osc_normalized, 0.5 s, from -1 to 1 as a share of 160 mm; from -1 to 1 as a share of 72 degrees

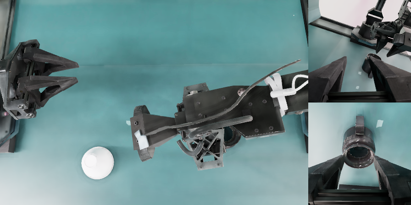R -52 -94 135, 4 -21 -98, 99 14 1, 39. L 42 164 236, 14 -99 3, -94 -12 33, 29. Camera -139 5 690, 26 1 -97, 0 -100 -1

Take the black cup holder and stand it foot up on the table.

[0.072, -0.485, 0.161, 0.215, 0.024, -0.003, -0.16, 0.000, 0.000, 0.000, 0.000, 0.000, 0.000, 0.12]
